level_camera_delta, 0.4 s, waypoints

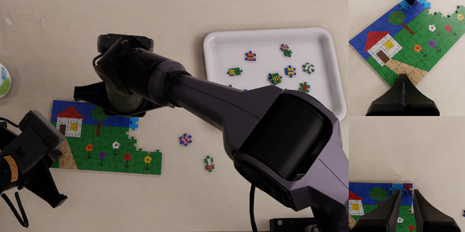R -10 812 244, 0 100 0, 100 0 -5, 18. L -130 821 158, 41 85 33, 66 -3 -75, 0. Camera 836, 9 96 28, 100 -9 0

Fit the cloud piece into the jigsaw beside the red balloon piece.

R501489500501409498509 L494506495497500503500
